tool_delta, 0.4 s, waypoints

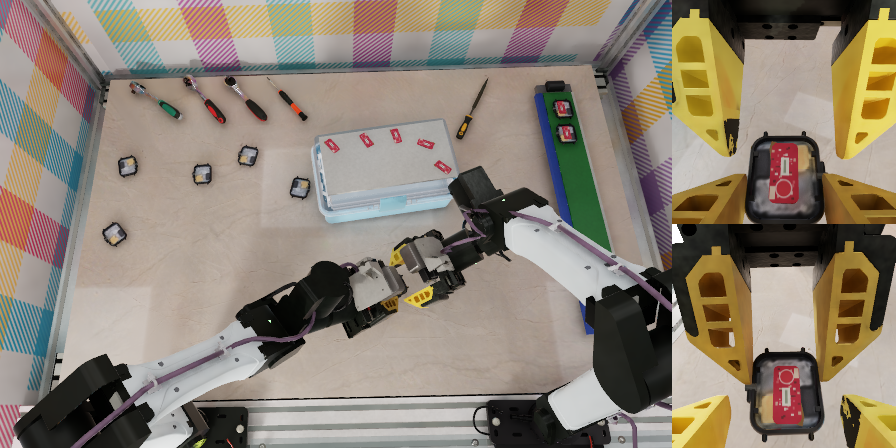R 99 784 197, -80 50 -33, -39 -1 92, 55. L 68 786 185, 78 52 34, 41 -1 -91, 37. Camera 902, -2 93 36, 100 2 0

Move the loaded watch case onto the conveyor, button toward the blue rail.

R500500500499499500457 L500500500501501500463
